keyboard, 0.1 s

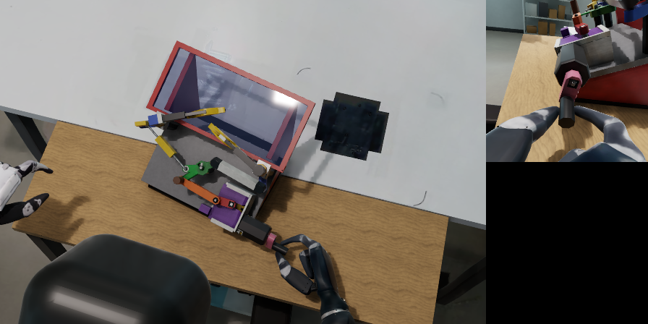R 70 1259 390, -84 25 48, 46 -13 88, 14, tips 1 93 167, 1 131 180, -12 97 120, -32 101 120, -51 103 119. L -346 1101 457, 64 69 34, 18 -57 80, 36, tips -13 106 157, -14 164 162, 5 116 106, 20 117 104, 41 119 105. Camera 1315, 0 91 41, 100 0 0

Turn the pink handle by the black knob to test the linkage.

R> d1 r2 w3 x14 L> z3
